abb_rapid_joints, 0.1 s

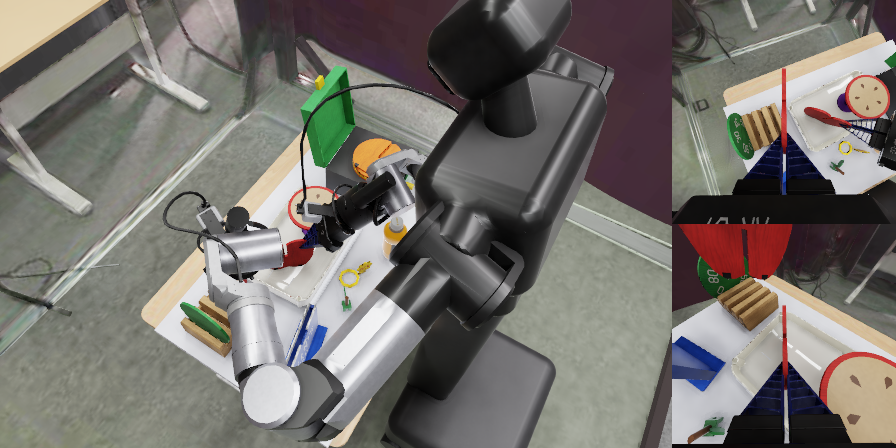R joints -22 -18 54 -104 0 53 -64, 354 82 110, 57 50 -65, 67 -74 1, 6. L joints -24 74 -25 -120 63 60 65, 407 248 231, 46 -26 -85, -39 -92 7, 6. Camera -57 585 1182, 29 -47 -84, -85 -53 0
T_ROB_R: MoveAbsJ [-22.2,-17.6,53.9,-104.0,-0.1,52.8,-64.0], vmax, fine, tool0;
T_ROB_R: g_MoveTo 5.9;
T_ROB_L: MoveAbsJ [-23.7,74.4,-24.6,-120.0,62.7,59.6,65.4], vmax, fine, tool0;
T_ROB_L: g_MoveTo 6.0;

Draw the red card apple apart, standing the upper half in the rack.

T_ROB_R: g_MoveTo 0.0;
T_ROB_L: MoveAbsJ [-27.7,72.8,-26.4,-115.5,62.7,66.3,60.5], vmax, fine, tool0;
T_ROB_L: g_MoveTo 0.0;
